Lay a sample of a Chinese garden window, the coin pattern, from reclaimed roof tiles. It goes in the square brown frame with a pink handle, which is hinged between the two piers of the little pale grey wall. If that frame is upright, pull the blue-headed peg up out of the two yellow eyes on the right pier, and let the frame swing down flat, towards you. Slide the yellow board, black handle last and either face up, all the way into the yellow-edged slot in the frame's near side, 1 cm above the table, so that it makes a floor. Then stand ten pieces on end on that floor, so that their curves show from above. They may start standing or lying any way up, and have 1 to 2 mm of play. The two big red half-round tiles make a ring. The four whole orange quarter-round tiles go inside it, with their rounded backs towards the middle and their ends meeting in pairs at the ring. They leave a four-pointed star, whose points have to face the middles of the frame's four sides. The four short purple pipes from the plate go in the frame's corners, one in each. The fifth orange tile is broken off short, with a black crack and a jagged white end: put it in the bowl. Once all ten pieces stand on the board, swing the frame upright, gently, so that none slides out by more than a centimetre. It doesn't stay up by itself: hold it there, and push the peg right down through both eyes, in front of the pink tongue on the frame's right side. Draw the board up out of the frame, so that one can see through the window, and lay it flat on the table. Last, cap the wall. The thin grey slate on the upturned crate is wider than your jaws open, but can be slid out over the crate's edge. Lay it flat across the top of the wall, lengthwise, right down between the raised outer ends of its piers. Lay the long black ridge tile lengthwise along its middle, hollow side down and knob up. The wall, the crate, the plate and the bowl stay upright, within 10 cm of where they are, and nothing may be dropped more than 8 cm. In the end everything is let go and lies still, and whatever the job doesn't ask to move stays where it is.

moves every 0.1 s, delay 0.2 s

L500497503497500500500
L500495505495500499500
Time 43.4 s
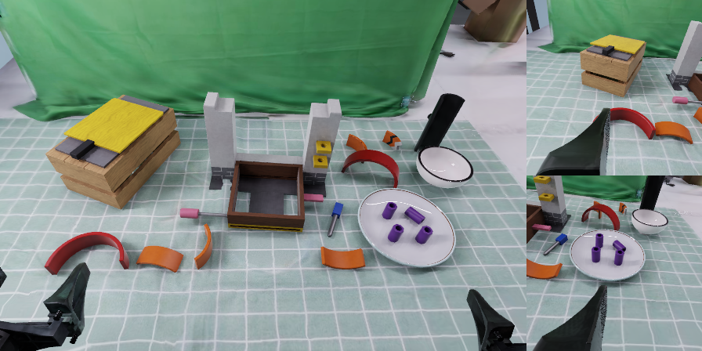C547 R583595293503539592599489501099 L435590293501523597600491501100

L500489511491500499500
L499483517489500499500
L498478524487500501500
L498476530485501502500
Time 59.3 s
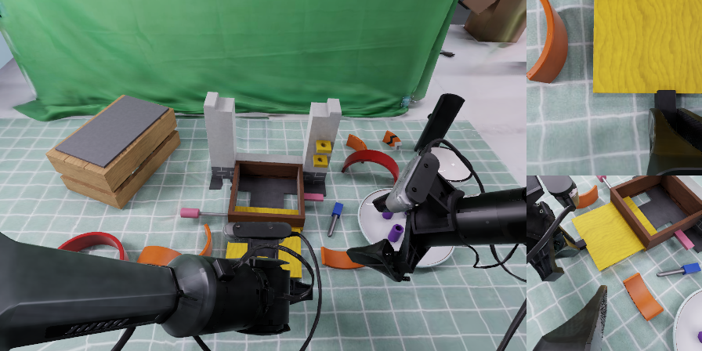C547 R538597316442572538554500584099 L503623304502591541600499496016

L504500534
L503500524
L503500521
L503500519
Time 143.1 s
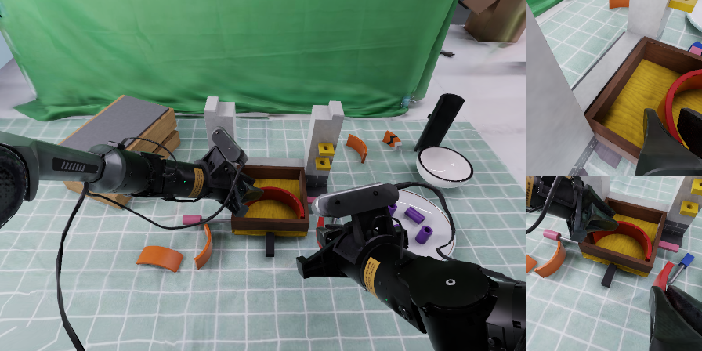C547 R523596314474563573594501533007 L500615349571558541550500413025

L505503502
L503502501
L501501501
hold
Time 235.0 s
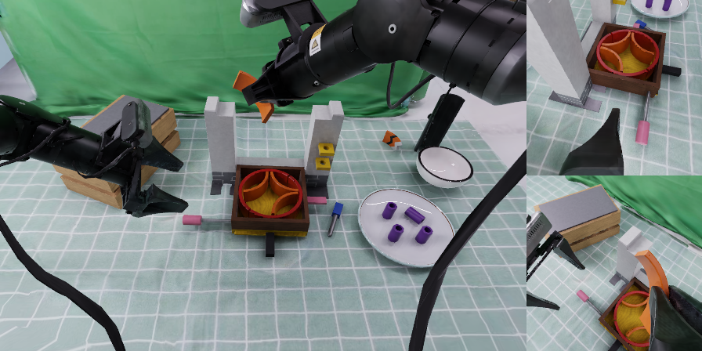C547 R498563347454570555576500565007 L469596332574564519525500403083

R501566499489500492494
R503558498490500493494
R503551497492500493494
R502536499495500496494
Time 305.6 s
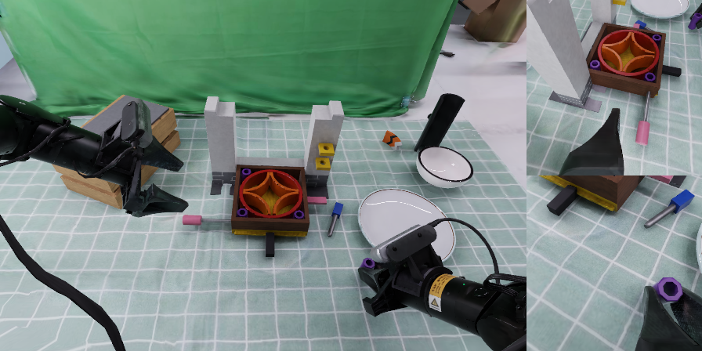C547 R545621313464571560586501551019 L469596332575564519525500403083

R500506501501500501490
R500505500
R500505500
R500503501
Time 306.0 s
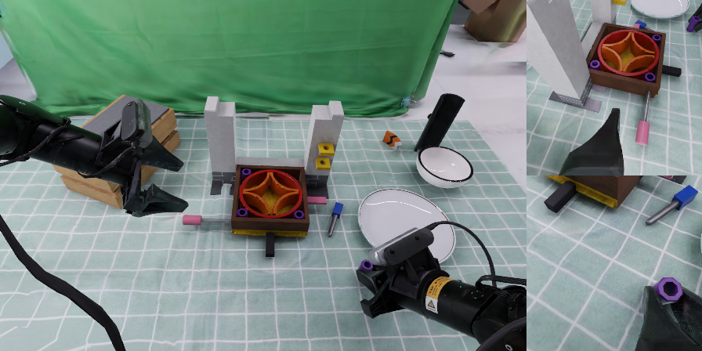C547 R545624313463571560586501551019 L469596332575564519525500403083

hold
R501501500500501500518
R501501500500501500518
R502501500500501500514
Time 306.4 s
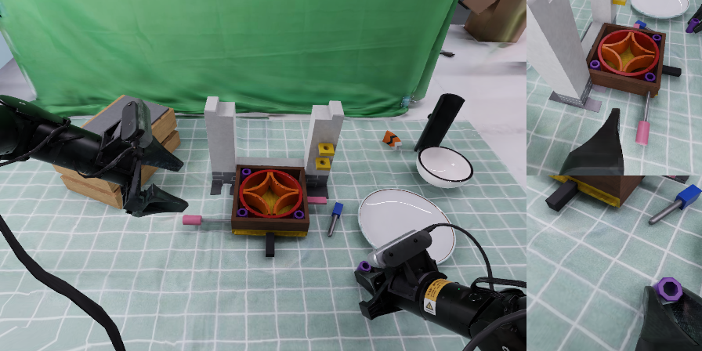C547 R545624313462570561586501552019 L469596332575564519525500403083

hold
hold
hold
hold
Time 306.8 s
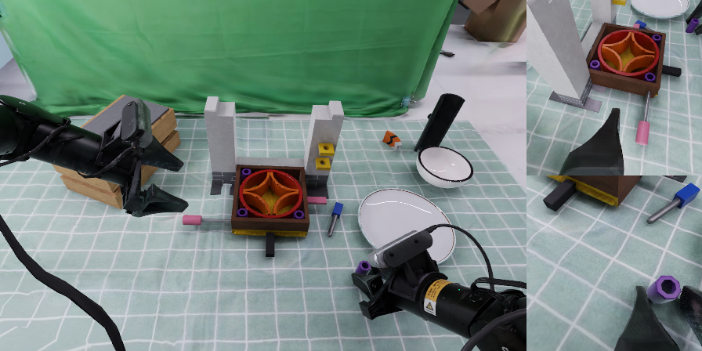C547 R545624313463570561586501551035 L469596332575564519525500403083

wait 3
R501493497 L503507490497498503500
R502487494 L506514480494496507500
R507478490 L507524463490491514490
R510472486499500499500 L506532451488488519490
R528474496498503489500 L500538442491485522485
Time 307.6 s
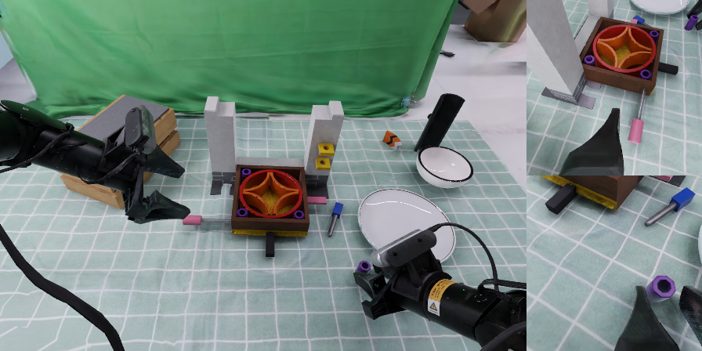C547 R545623313463570562586501551035 L470597330573566518526498403083

R544478507496506479500 L493541438494483524490
R543482515495506477500 L489538448502480522482
R528484513493502484500 L490524471505486515486
R521484512488497486500 L490521481510485513493
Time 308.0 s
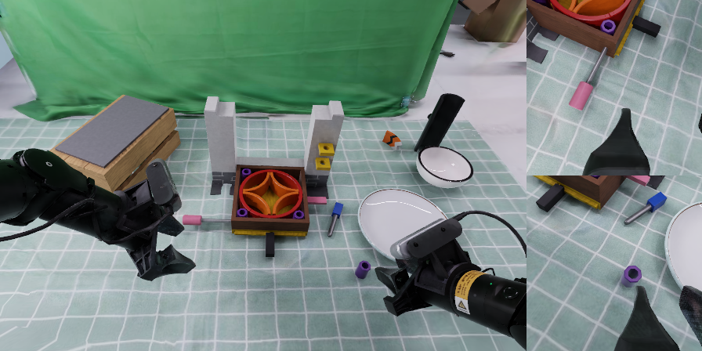C547 R554615312474575561587491548035 L472610308551584518542494409062

R507479516483488492500 L509511502516487506500
R496476519479481496500 L527505517521487501500
R481472523482472504500 L547495532521491493500
R474468526485467510500 L560490539518494489500
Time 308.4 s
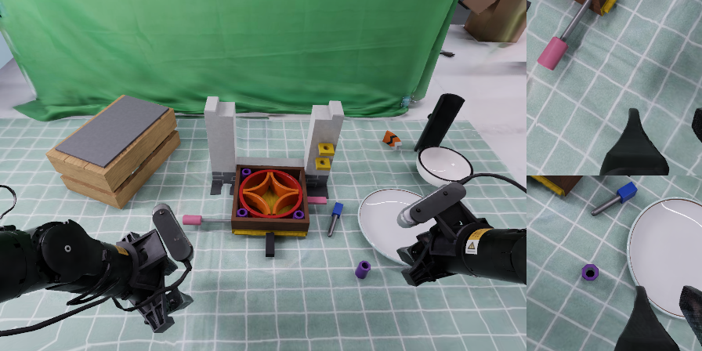C547 R561609318485585550583484553035 L473617300536588532554508416053

R468462532493463516500 L570489535515499486500
R466458537499461520500 L575488530513501483500
R470460538506465520500 L579490518510504481500
R474462537510468520500 L581491509508506480500
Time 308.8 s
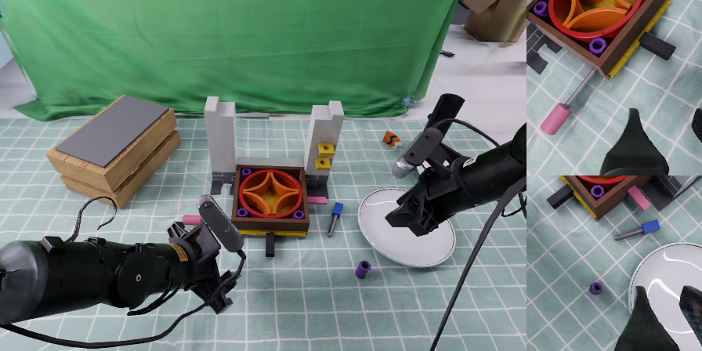C547 R554601327466589530565498576035 L488617310539579547560517422053

R481470528510476516500 L580492499506507480500
R486476520508482512500 L578492492504508479500
R491485508505489507500 L571493486503508480500
R495490502502494504500 L566493481501509481500
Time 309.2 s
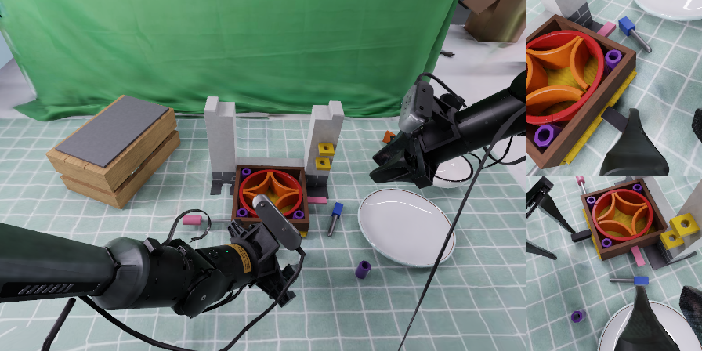C547 R545589341438576521533501594035 L516617314556566550558512420053

R497493498500497503500 L552493482501508485500
R498494498 L540493484500507487500
R498494497 L524493491501504491500
R498494497 L514492495501502494500
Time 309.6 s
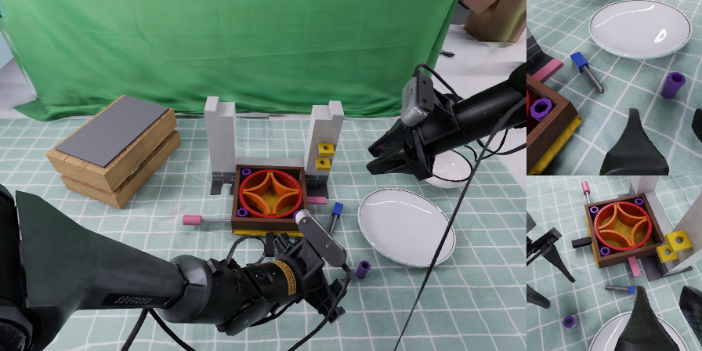C547 R544588343435573520528499596035 L534618309570556545553503415053

R498495498 L509492498502502496500
R499496499 L507492499502501496500
R500497499 L506492499502501496500
L506493499502501497500
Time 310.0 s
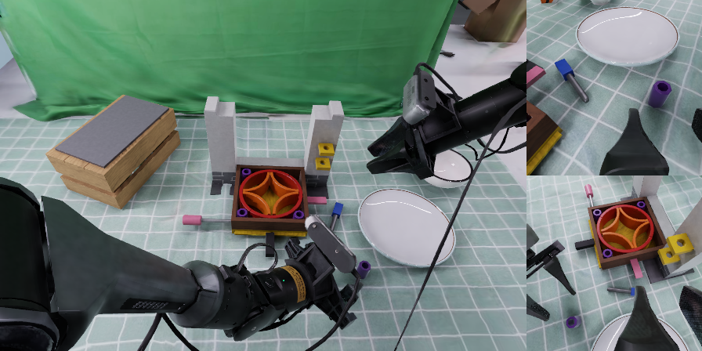C547 R544587343433572518527500596035 L538618308572553544551501414053

L504494499
L503496499
L502498500
L501498500
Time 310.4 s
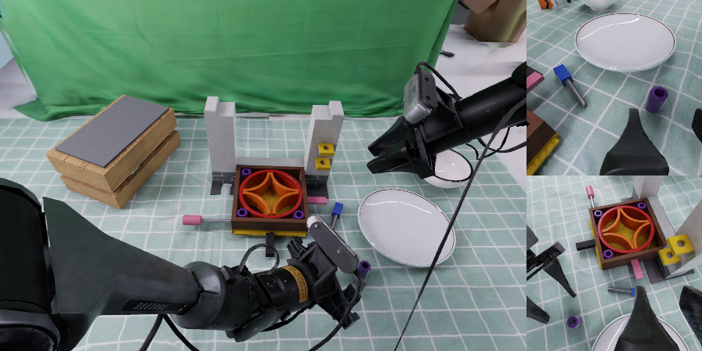C547 R544587342433572518526501596035 L539617307574551544551501414053

hold
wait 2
L506503502
L511506504
L511507505
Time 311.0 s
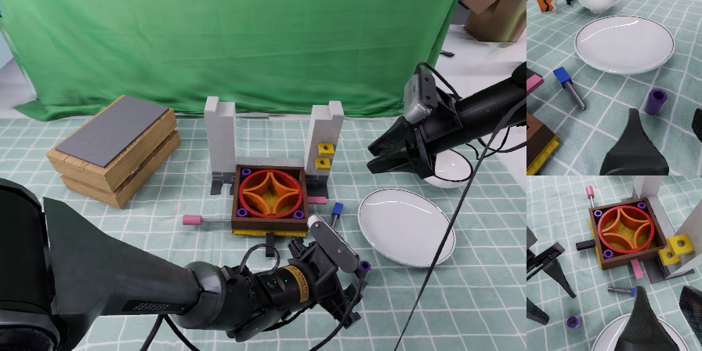C547 R544587342433572518526501596035 L539616307574551544551501414053

L509509505
L507508504
L507508504499500500500
L504506502
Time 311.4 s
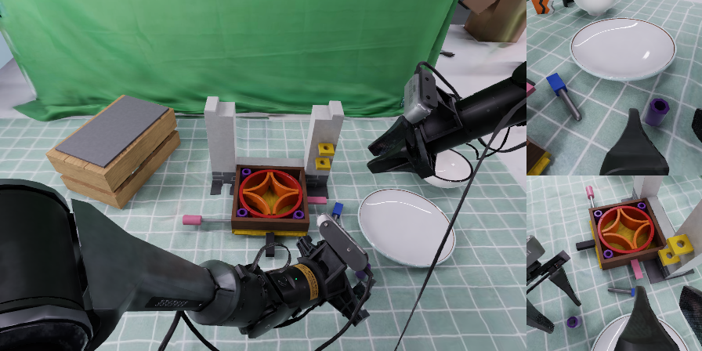C547 R544586342433572518526500596035 L543618309575550544550501414053

L504506503
L504505504
L506505504
L504505503
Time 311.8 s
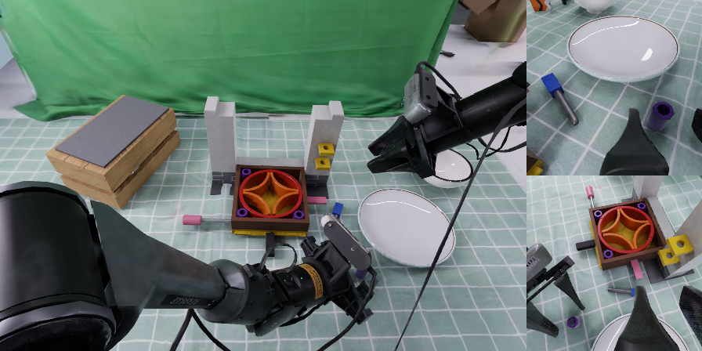C547 R544586342433572518526500596035 L545619310575550544551500414053

L501504502
L499504501
L499503501
L499503501
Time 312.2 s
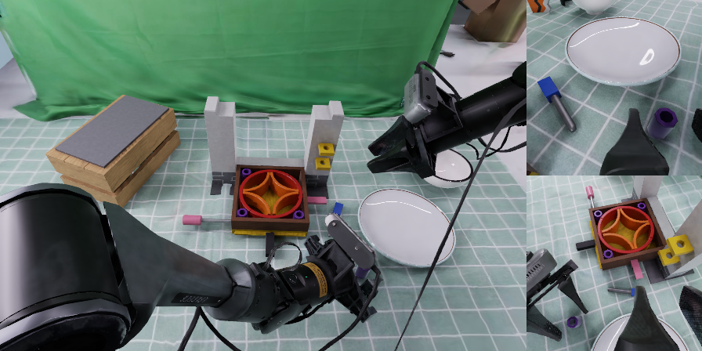C547 R544586342433572518526500596035 L547620311575549544550500414053

L499503501500500501460
L499503501500500501460
L499503500500500501462
L499502500500500501481
L499501500500500501483
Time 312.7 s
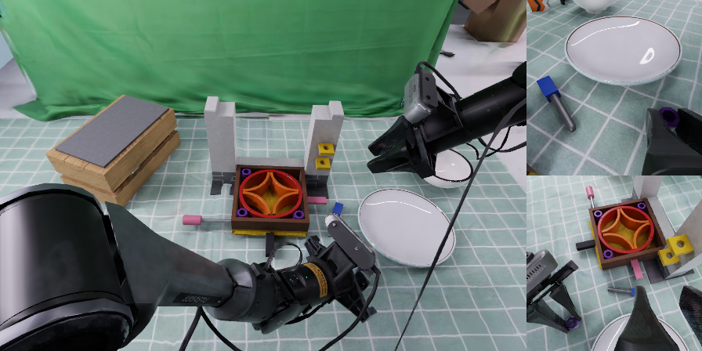C547 R544586342433572518526500596035 L547620311575550544550500414020

L499501500500500501483
L499501500500500501483
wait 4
L499489500
L500477500
L486465507501498498490
L474455516503496494490
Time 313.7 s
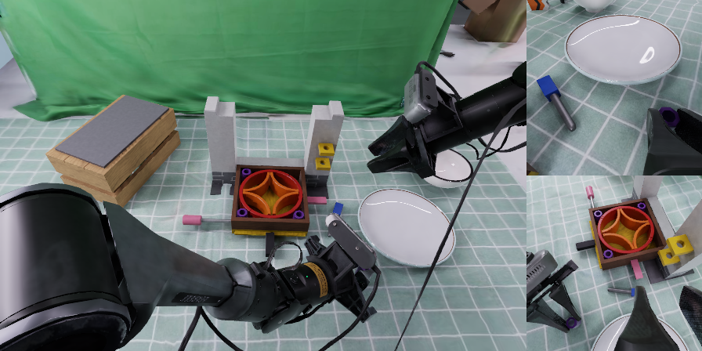C547 R544586342433572518526500596035 L546620311574551543550500414019

L463455532506492491490
L458461544506490489490
L461467552507490488490
L466469556508491487490
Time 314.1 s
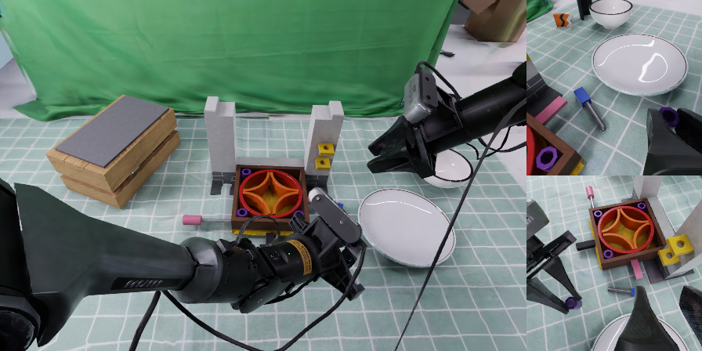C547 R544586342433572518526500596035 L540610315574549547553501415019

L468472560509491486490
L469474564510492486490
L479483564509493487490
L487492561507495489490
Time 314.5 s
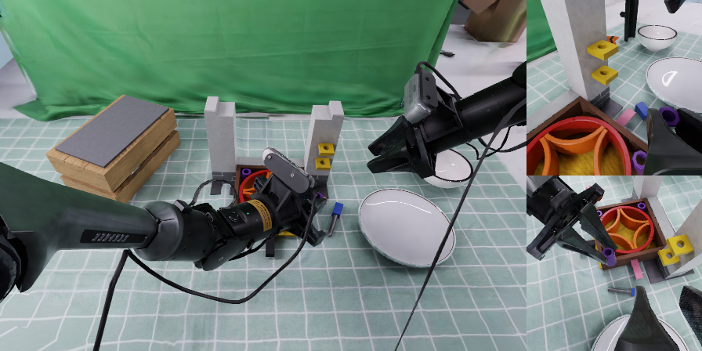C547 R544586342433572518526500596035 L525602336571536561565502424019

L495501546505497492490
L499506533504499493490
L502509517503500495490
L502510509503501495490
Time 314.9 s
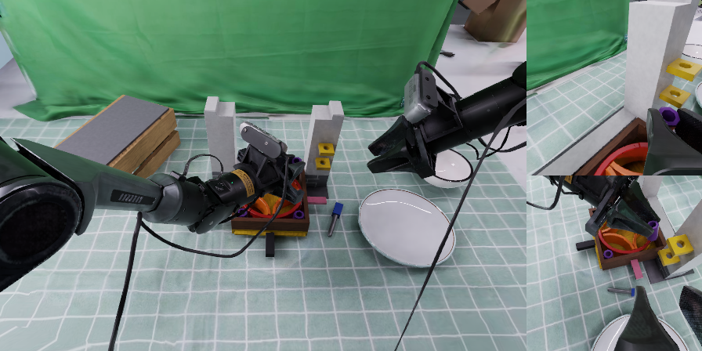C547 R544586342433572518526500596035 L519602355568527568570501429019

L502504503503501496490
L503497502503501496490
L502492501503500496490
L502491501503500497490
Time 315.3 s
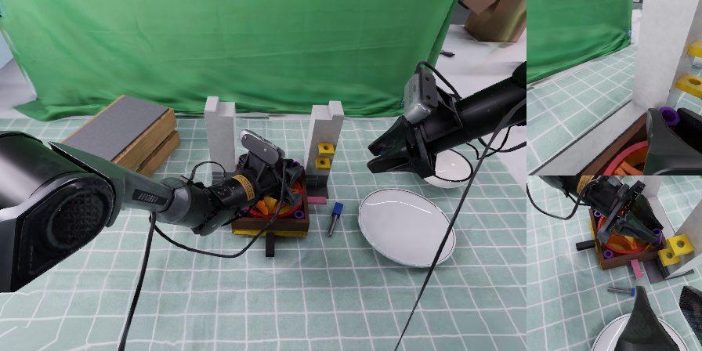C547 R544586342433572518526500596035 L519608358569526568570500429019

L502491501503500497490
L501491502502500497490
L501492502502500497490
L500495501
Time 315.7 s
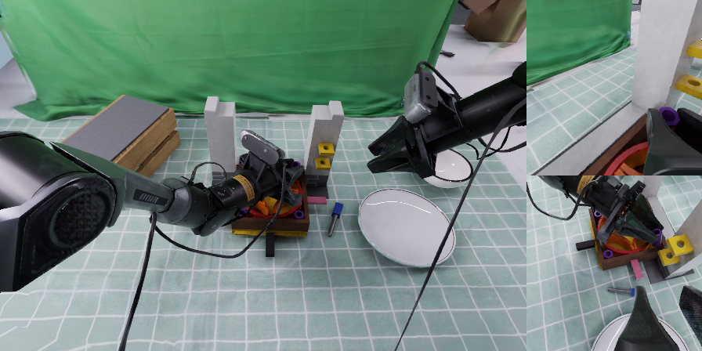C547 R544586342433572518526500596035 L519608358569525568570501428019

L500496501
hold
hold
hold
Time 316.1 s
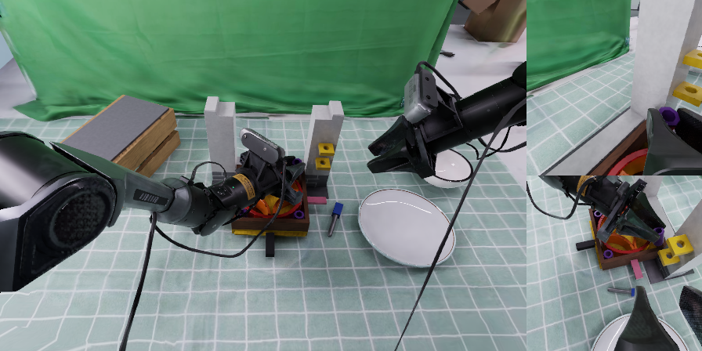C547 R544586342433572518526500596035 L520606358570522568569501428019

L498502502501499499490
L497503504502498498490
L498506503
L499508502
L500506501
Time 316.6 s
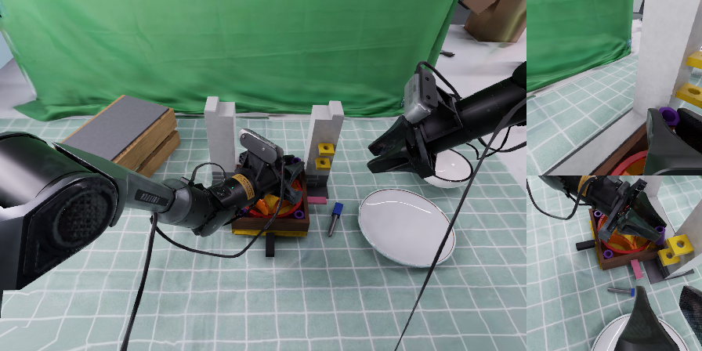C547 R544586342433572518526500596035 L519606359570520569570500429019

L500504500
hold
hold
hold
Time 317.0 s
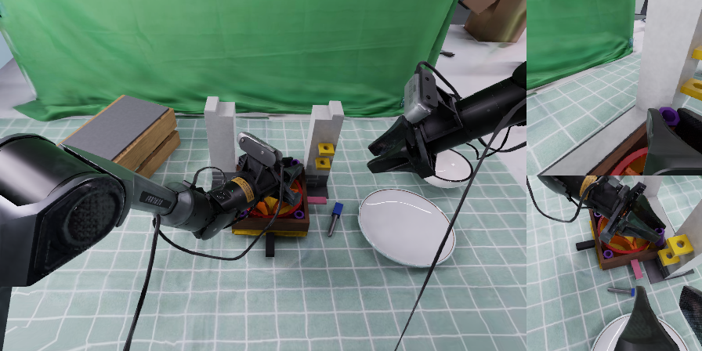C547 R544586342433572518526500596035 L519608359569519570571500429019

hold
L499502499
L497501498
L497501497
L496503496
L497503495
L498502496
L498501497
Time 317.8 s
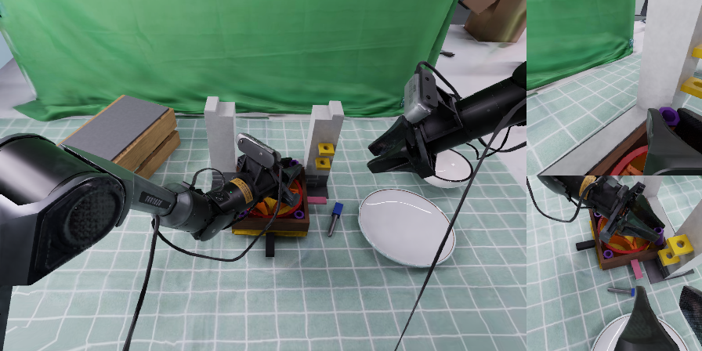C547 R544586342433572518526500596035 L519608359569519570571500430019

L499501498
L499502498
L500503499
L500504500500500501490
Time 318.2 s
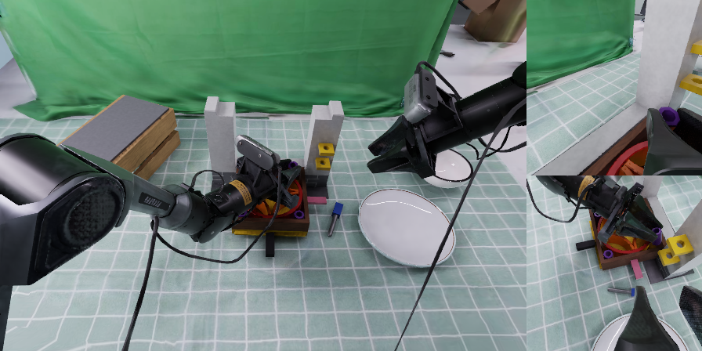C547 R544586342433572518526500596035 L518609359569519570571500429019

L501505500499500502490
L502506501496500504490
L502507501493500507490
L503507502491500510490
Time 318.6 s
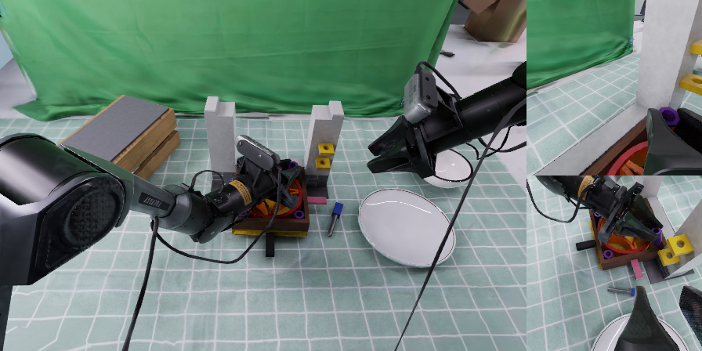C547 R544586342433572518526500596035 L518609359569519570571501429019

L503506502489501511490
L503507502488500512490
L503506502488500512490
L503504502489500511490
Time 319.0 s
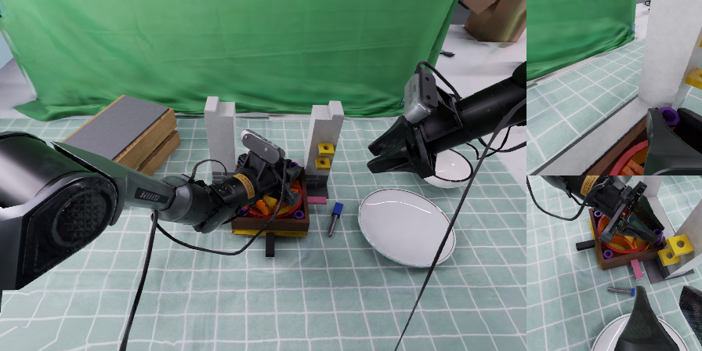C547 R544586342433572518526500596035 L519610360567531568571501429019

L502503502491500510490
L501502501494500507490
L500501500497499504490
hold
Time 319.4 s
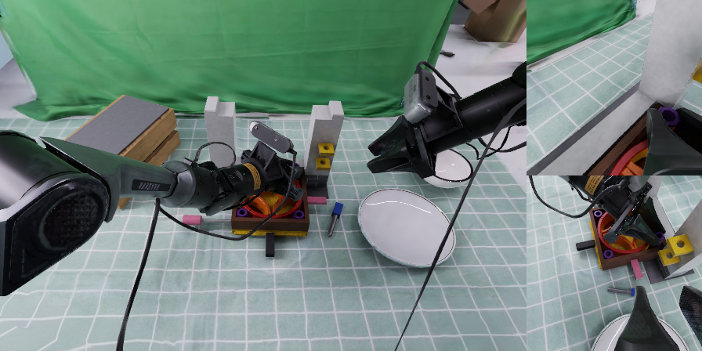C547 R544586342433572518526500596035 L519612360563545563570501429019

hold
L501498500
L501498500
L501498500
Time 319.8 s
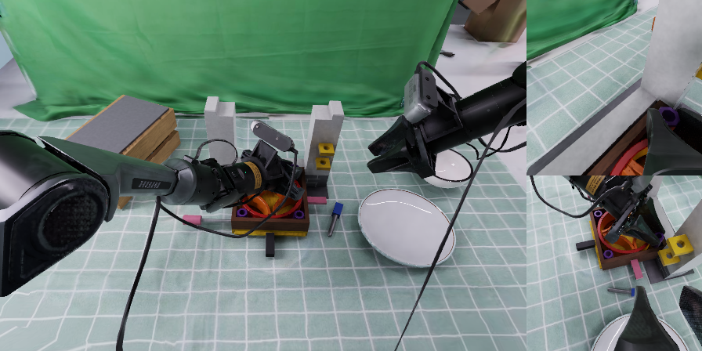C547 R544586342433572518526500596035 L519612360562547563571501429019

L501498500
hold
hold
hold
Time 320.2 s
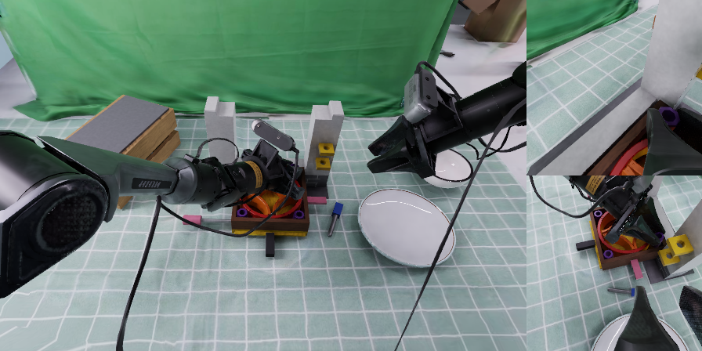C547 R544586342433572518526500596035 L519612360561548563571501430019

hold
R508503509498506498500 L501500500500501500514
R516506517496512496500 L500500500500501500509
R532511532494523493511 L492495493500500500506
R544517543492530491511 L484492486
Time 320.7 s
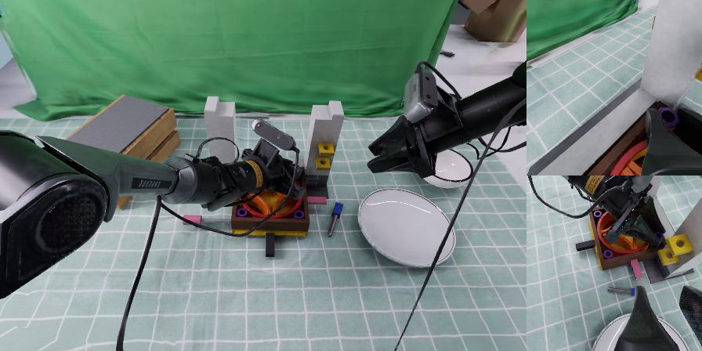C547 R544586343433572519529501596035 L519612360561548563571501430024

R556519551492537491513 L476488478
R562518553493541491508 L472487475
R566514554496543493512 L459483482500495502500
R568510554498544494509 L449479489500490505500
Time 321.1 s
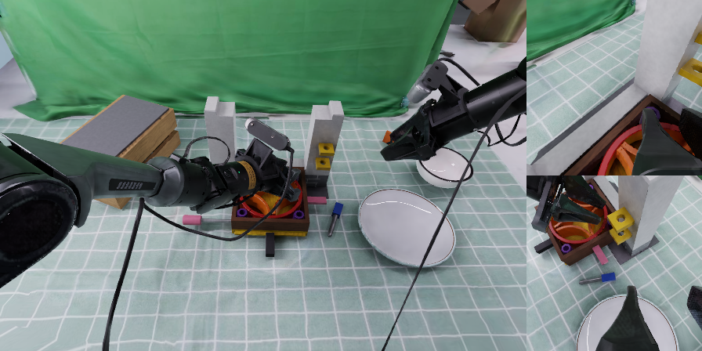C547 R557590356448579532558505581051 L515608355561548563571501430028

R570506552502544497513 L439478492499487507500
R572502551504544498509 L433482492497484509500
R568498546507540499511 L427485488495482509500
R563495541508536500507 L424486484493481510500
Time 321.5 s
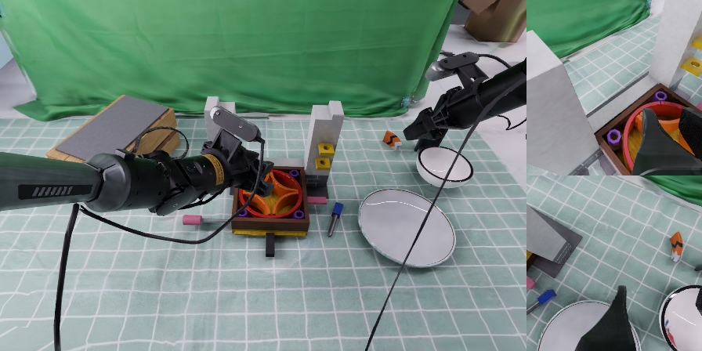C547 R576592371470583547587503550066 L503599351555549568576504435028

R550495532508528500506 L423487478491480509500
R538495525508521500500 L424488473490480509500
R523498515505512499500 L427491465488481508500
R512499509503506499500 L429493459486482507500
